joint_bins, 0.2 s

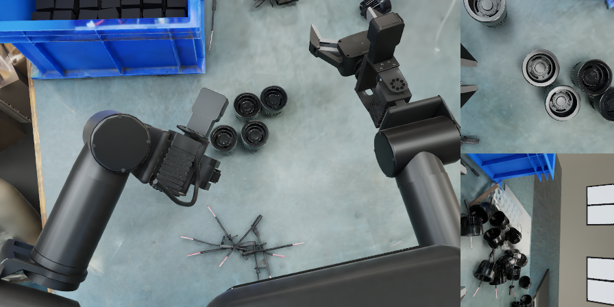R joints 0 -9 2 -90 -8 12 5, 573 -241 206, 96 12 -24, 13 -99 0, 107. L joints -24 19 -37 -93 88 89 55, 343 62 119, 9 -18 -98, -59 -80 10, 20. Camera 164 47 955, 24 -5 -97, -19 -98 0

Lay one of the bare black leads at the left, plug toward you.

128 128 128 128 128 128 128 255 130 114 110 139 143 128 159 47
